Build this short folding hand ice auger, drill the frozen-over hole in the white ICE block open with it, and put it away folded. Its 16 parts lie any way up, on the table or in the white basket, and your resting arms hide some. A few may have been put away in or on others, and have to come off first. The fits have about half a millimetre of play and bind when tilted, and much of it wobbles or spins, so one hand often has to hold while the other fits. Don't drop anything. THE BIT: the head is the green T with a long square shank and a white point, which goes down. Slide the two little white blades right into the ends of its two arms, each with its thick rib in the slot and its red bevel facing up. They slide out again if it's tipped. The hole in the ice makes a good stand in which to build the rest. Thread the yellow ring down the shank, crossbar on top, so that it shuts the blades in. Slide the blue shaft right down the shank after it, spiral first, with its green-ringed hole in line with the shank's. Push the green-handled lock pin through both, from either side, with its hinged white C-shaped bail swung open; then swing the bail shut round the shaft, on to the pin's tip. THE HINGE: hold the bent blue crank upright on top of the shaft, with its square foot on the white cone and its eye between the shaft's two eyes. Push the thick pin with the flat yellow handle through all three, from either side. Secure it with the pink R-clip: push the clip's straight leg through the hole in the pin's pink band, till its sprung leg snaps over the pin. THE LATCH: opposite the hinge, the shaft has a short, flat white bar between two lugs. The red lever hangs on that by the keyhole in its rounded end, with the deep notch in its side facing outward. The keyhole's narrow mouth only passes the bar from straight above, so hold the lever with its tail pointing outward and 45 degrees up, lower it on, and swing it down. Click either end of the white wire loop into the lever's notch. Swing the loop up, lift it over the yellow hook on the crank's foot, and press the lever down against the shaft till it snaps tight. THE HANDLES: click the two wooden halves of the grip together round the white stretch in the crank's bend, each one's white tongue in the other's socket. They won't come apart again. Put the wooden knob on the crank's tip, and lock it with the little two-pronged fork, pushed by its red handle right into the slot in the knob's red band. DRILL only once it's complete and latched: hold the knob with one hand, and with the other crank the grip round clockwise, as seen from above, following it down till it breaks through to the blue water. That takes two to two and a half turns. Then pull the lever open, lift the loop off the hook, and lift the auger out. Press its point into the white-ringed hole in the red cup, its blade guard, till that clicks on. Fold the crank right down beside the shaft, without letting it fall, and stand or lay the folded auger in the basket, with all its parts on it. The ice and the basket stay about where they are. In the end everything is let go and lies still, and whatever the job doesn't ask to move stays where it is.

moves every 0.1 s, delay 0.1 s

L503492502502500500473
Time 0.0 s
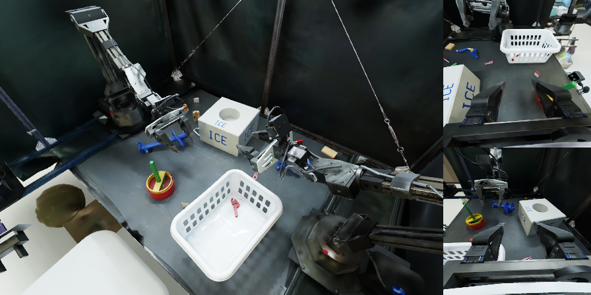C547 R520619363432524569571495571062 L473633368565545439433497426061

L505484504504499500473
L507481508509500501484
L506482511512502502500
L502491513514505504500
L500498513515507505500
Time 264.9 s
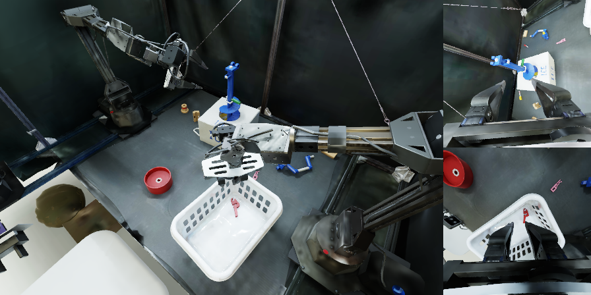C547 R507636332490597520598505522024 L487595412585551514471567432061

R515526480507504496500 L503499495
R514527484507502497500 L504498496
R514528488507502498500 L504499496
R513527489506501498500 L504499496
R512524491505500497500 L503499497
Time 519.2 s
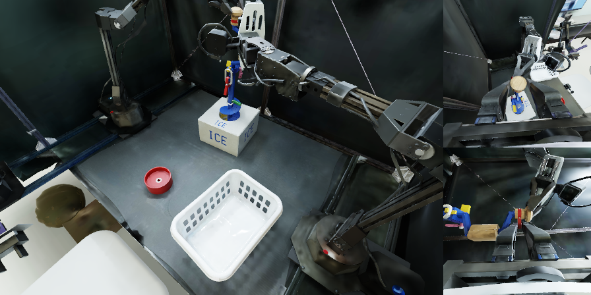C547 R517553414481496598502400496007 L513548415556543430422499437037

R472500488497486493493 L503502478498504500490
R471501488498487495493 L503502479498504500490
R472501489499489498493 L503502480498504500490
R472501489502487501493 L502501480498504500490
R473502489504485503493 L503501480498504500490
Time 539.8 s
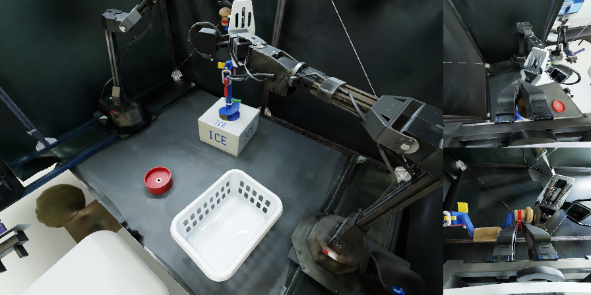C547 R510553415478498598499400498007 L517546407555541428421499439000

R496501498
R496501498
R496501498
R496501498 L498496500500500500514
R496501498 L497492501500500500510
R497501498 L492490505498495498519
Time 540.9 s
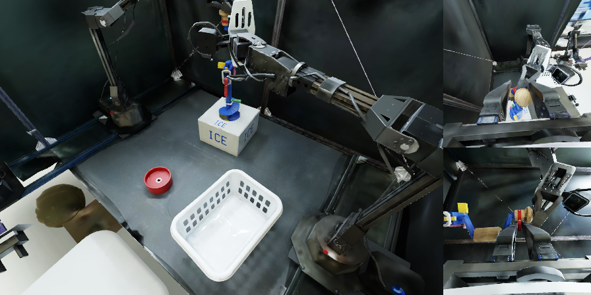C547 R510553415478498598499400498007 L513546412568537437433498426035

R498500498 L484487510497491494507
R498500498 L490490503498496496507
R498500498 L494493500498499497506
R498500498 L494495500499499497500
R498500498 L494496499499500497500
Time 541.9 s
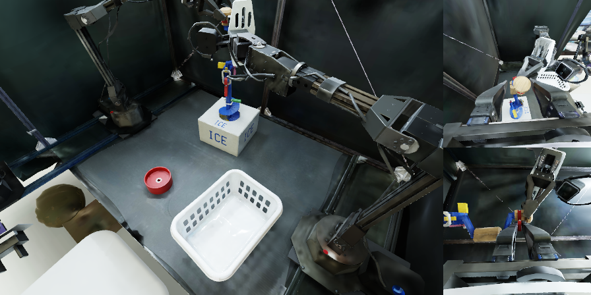C547 R510553415478498598499400498007 L509551415576533443440499420051

R498500498 L495493499499499497500
R498500498 L495491500499499497500
R498500498 L494489499499500497500
R498501498 L495488499499500497500
R498500498 L495488499499500497500
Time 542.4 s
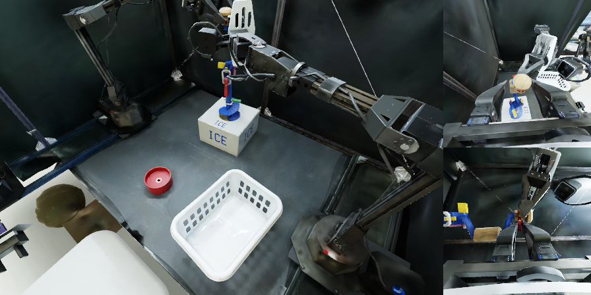C547 R510553415478498598499400498007 L509552415576533444441499419051

R498500498 L495488499499500497500
R498500498 L496490499499500497500
R498500498 L497492500
R498500498 L499496500
R498500498
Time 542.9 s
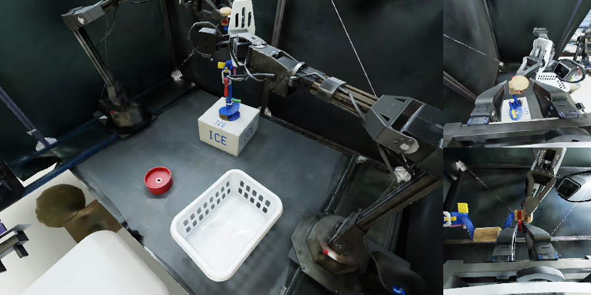C547 R510553415478498598499400498007 L508550415576531443441499420051

R498500498
R498500498
R498500498 L500499500500500500460
R498500498 L500500501500500500460
R498500498 L500499501500500500463
R497501498 L501500501500500500466
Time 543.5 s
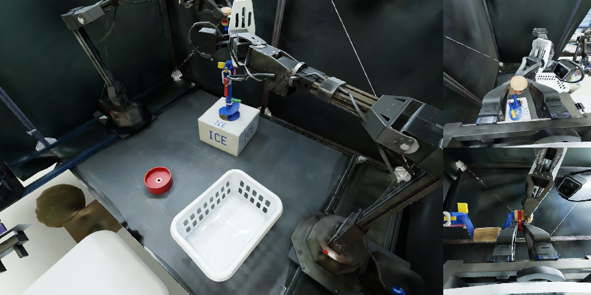C547 R510553415478498598499400498007 L508550415576531443440499420035

R497500498 L501500501500500500466
R498500498 L501500500500500500466
R498500498
R498500498
R498500498
R498500498
R498500498
R498500498
R498500498
R498500498
R498500498
R498500498
R498500498
R498500498
R497501499
R500500500500499500514
R503499501500499500505
R505500503
R505499503
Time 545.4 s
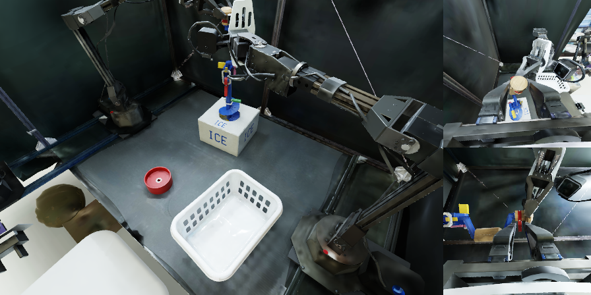C547 R509553415477498597500400498013 L508549415576531443440500420035

R505499503
R505499502
R505499502
R505499502
R505499502
R505499502
R505499502
R505499502
R505499502
R505499502
R505499502
R505499502
R505499502
R507499493
R509499484
R515499478500501500500
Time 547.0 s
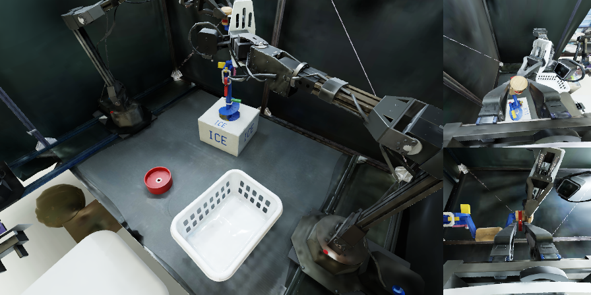C547 R509553413475499597500400499012 L508549415577530443441500420035

R527497478500502502500
R538502481498499507500
R542506482496496511500
R535513490494493513500 L500500501500497500490
R528518498492493514500 L502501502500493500490
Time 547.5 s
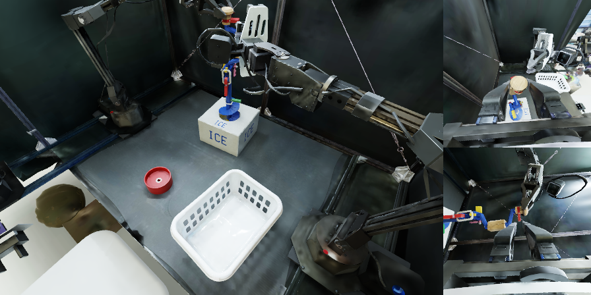C547 R513553400465499594510400502012 L508549415577530444441500419035

R519522504490492513500 L502500501499492500490
R514522506490492512500 L500500499499492500490
R513521509489492513540 L499500500500492500490
R512520510489493513540 L499500501500492500490
R512520512488493513532 L500500502500491500490
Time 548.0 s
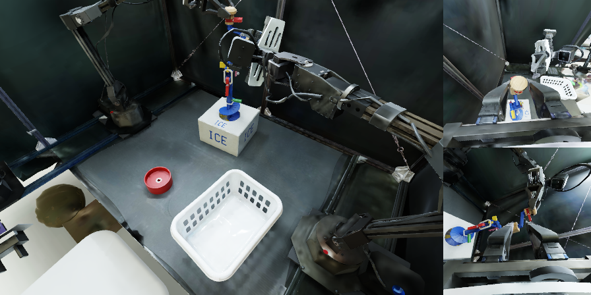C547 R514560397448502586527406519026 L510550416583530453451498413035

R511520513487493514512 L500500502500491500490
R512519514487494514500 L500500501500492499490
R512519514486494514500 L500500502501492499490
R513518515486494514500 L500500503501491500490
R515518516485494514500 L500500503501491500490
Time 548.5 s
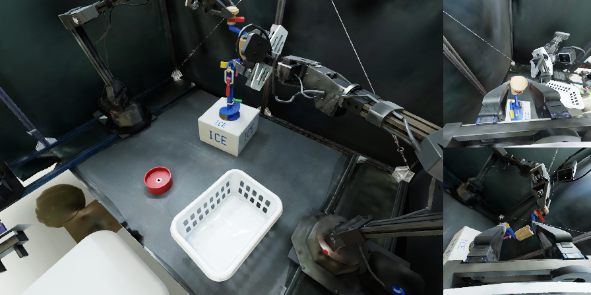C547 R513566397432504573542420543057 L512550417589530465465496406035

R517516516485494514500 L500501503501491500490
R518514516486494514500 L500501503501491500490
R520512517486494514500 L501500504501491499490
R522509517486494514500 L501500503502492499490
R524505517487495515500 L500501503502495500490
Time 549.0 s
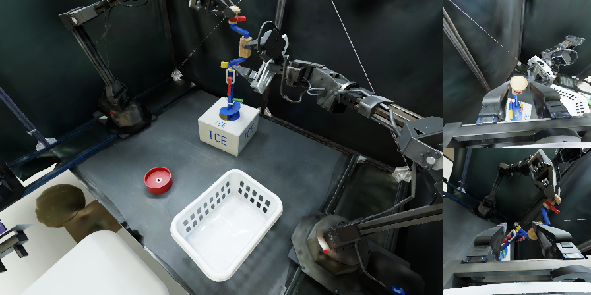C547 R513571399421503561547439564057 L513550418593530477477494403035

R525501517487495515500 L499501501502497500490
R528500518487494515500
R530499518488494515500
R533499519488495515500
R535499519488495515500
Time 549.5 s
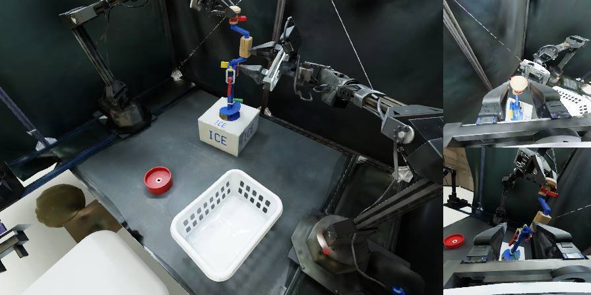C547 R518573401411496545544469584057 L513550419594530482482495402035

R536498519489494515500
R538497520490494516500
R531496523490495515500
R525495526491495514500
R514494522495498509500
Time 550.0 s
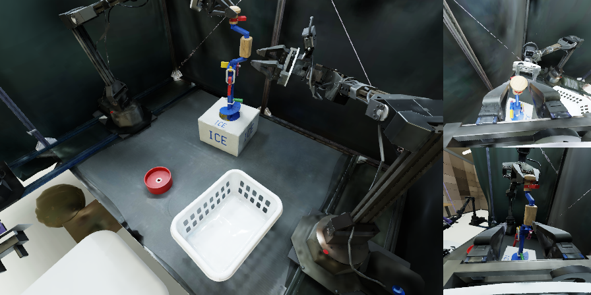C547 R526573406407483533534495594057 L513550419594530482483496402035

R509494517498502504500
R507494514500505501500
R506495513500505501500
R506495513501504501500
R507495513501504501500
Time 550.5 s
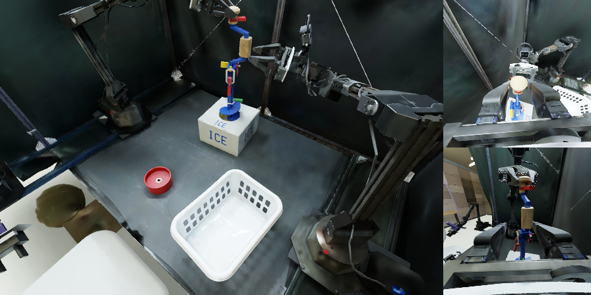C547 R524572409407479530531500595057 L513550419594530482483496402035

R507495513501505501500
R509496512500505501500
R510496511500505500500
R513497510501504500500
R514497510501504500500
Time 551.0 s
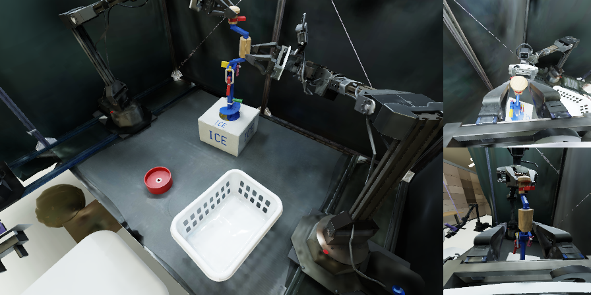C547 R521572411407479530531501595057 L513550419594530482483496402035

R514497509501504500500
R515497510501505500500
R513498508500504500500
R510498506500503500500
R505498503
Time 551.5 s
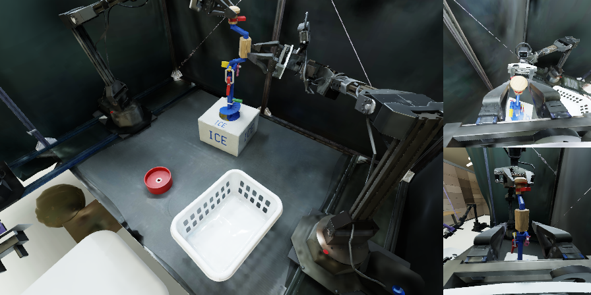C547 R524571412408479533533500594057 L513550419594530482483496402035

R502499501
hold
hold
R496501502
R492501504501499499500
R492501503
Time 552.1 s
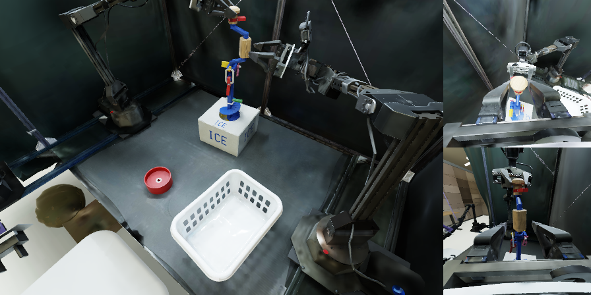C547 R524571414408479534535500594057 L513550419594530482483496402035

R489500502
R488500501
R487500501
R488498501
R488499501
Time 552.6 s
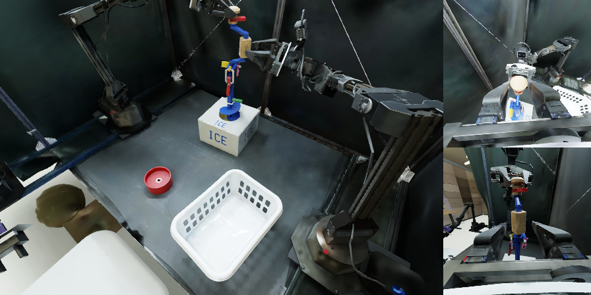C547 R521571415408479533534499594057 L513550419594530482483496402035

R489499501
R492499500
R494499499
R496500499
R496500499
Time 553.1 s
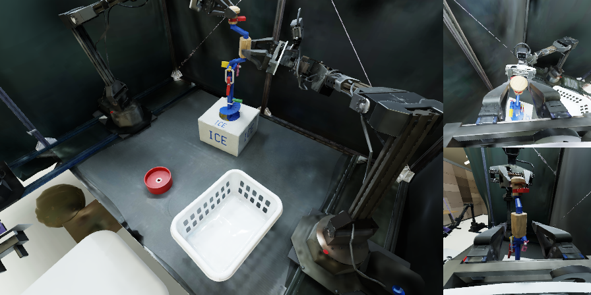C547 R519570416408479533534499594057 L513550419594530482483496402035

R496500498
R496500498
R497500499
hold
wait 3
R500500500500500500460
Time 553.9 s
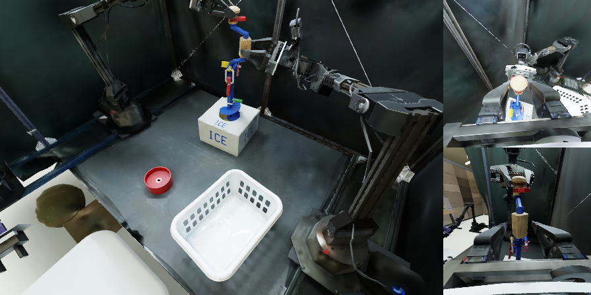C547 R518570416408479533534499594057 L513550419594530482483496402035

R500500500500500500460
R500500500500500500460
R499500499500500500466
R500500500500500500466
R499500499500500500466
